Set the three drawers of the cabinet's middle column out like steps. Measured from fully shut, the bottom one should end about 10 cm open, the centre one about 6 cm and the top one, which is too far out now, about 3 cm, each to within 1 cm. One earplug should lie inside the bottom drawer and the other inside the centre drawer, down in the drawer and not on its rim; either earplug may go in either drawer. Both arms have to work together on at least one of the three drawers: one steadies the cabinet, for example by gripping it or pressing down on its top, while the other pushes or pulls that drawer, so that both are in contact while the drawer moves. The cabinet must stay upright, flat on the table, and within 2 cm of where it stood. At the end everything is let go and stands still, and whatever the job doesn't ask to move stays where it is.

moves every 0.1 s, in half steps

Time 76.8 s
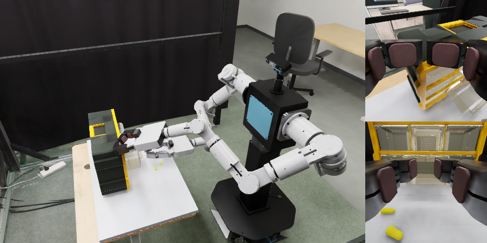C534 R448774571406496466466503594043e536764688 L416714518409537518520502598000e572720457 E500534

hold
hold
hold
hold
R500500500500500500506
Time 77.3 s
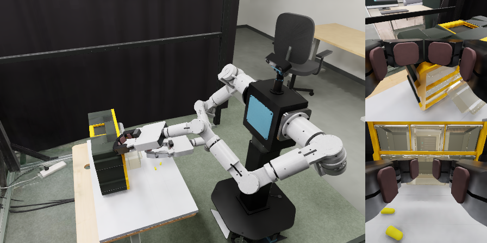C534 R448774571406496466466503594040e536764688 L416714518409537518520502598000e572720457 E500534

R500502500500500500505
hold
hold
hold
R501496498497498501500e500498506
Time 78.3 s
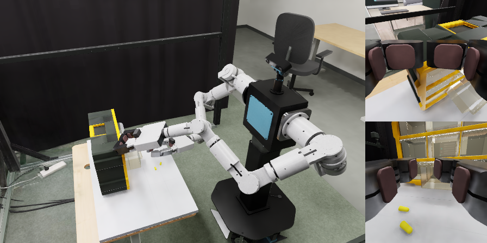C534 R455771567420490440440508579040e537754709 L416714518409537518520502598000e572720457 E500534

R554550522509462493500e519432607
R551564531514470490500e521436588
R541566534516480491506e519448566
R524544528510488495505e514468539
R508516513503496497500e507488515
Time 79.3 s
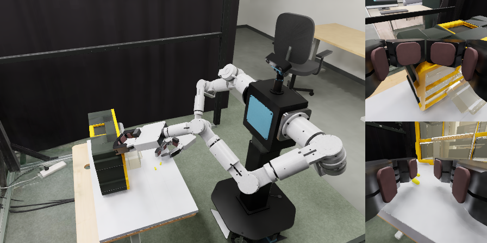C534 R466785574435502424424507565043e541740728 L416714518409537518520502598000e572720458 E500534

R506486489499492504500e493492502
R512478483497486503500e490482505
R514470479494482504500e485476505
R518474479496480505506e482470504
R518486485501478503505e482464508
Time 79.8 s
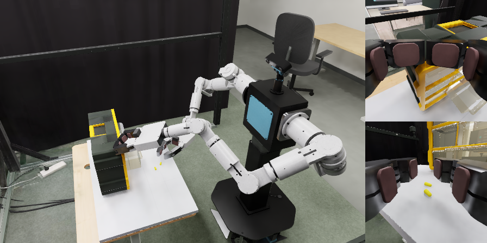C534 R471778569448497415415507552043e538735729 L416714518409537518520502598000e572720458 E500534

R513494492506476502500e483460511
R503508503509480503500e486462510
R494518511510484501500e488466509
R488524517511486498500e491468507
R482524521511490498507e493472508
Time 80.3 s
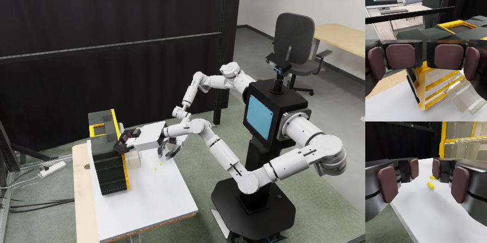C534 R472783570463505407407505537040e535726731 L416714518409537518520502598000e572720458 E500534

R480518520511496500506e495480507
R487510512506498502500e499488504
R494502506e498498499
hold
R500500500500500500506
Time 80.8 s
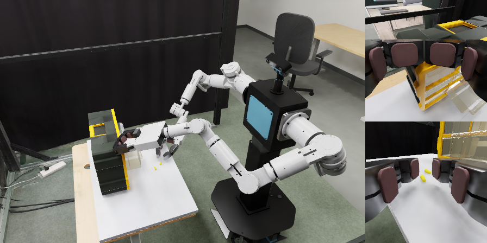C534 R469785573464509407407502536039e534723732 L416714518409537518520502598000e572720458 E500534

R500502500501500498506
hold
hold
hold
hold
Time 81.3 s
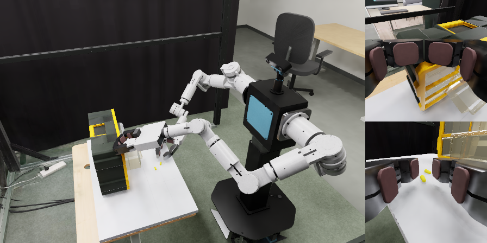C534 R469785573464509407407503536036e534723732 L416714518409537518520502598000e572720458 E500534

R500500500500500500505
R500500500500500500506
hold
hold
hold
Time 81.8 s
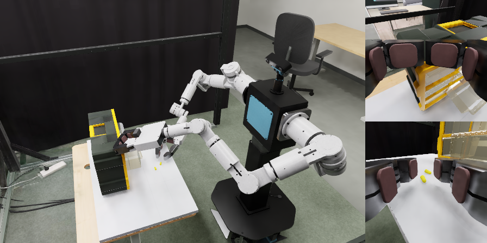C534 R469785573465509407407503536040e534723732 L416714518409537518520502598000e572720458 E500534

hold
hold
R500502500500500500505
R500502500500500500505
hold
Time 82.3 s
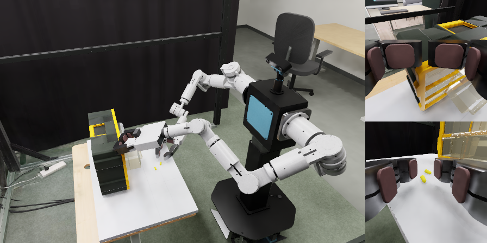C534 R469785573465509407407503536043e534723732 L416714518409537518520502598000e572720458 E500534

hold
hold
hold
hold
R500500500500500500507
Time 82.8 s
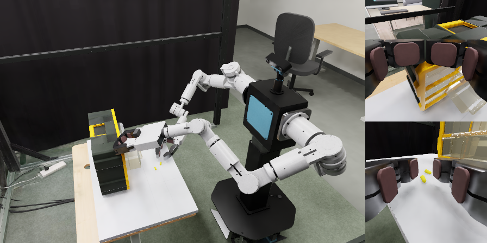C534 R469785573465509407407503536041e534723732 L416714518409537518520502598000e572720458 E500534

R500500500500500500506
hold
hold
hold
R500500500500500500505
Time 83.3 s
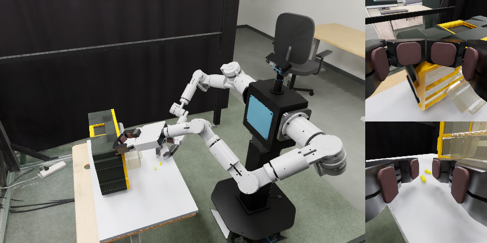C534 R469785573465509407407503536039e534723732 L416714518409537518520502598000e572720458 E500534

R500500500500500500506
hold
hold
hold
hold
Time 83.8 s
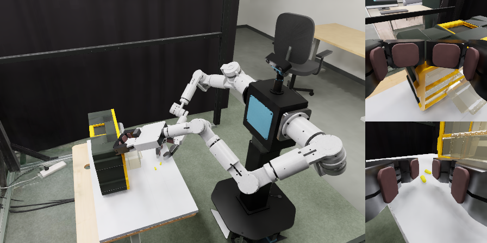C534 R469785573465509407407503536037e534723732 L416714518409537518520502598000e572720458 E500534

R500500500500500500505
R500502500500500500505
R500502500500500500505
hold
hold
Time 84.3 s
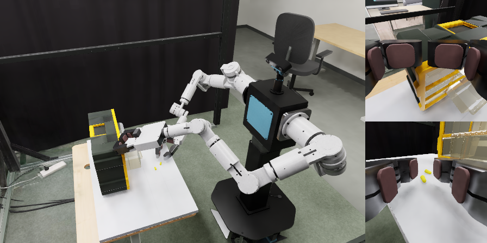C534 R469785573465509407407503536039e534723732 L416714518409537518520502598000e572720458 E500534

hold
hold
R500500500500500500506
R500500500500500500505
hold
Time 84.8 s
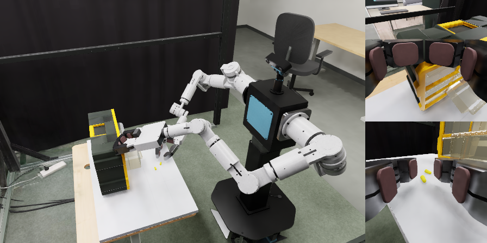C534 R469785573465509407407503536041e534723732 L416714518409537518520502598000e572720458 E500534

hold
hold
R500500500500500500505
R500500500500500500506
hold
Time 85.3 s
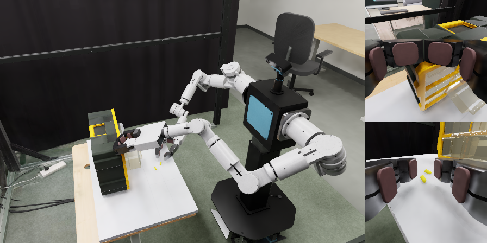C534 R469785573465509407407503536041e534723732 L416714518409537518520502598000e572720458 E500534

hold
hold
R500500500500500500506
R500500500500500500506
hold
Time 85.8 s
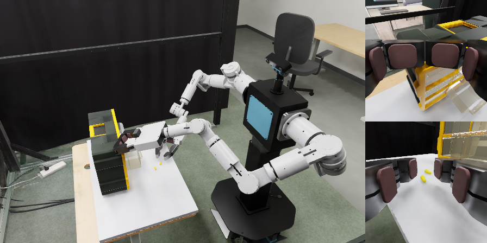C534 R469785573465509407407503536043e534723732 L416714518409537518520502598000e572720458 E500534

hold
hold
R498506495
R497510490500500500505
R498510489500500500506
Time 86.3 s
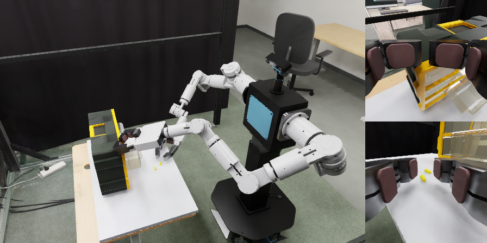C534 R469786572465509407407503536043e534724731 L416714518409537518520502598000e572720458 E500534

R500508489
R500508489
R499508491
R498506493e505516498
R500506494500500500505e507516498
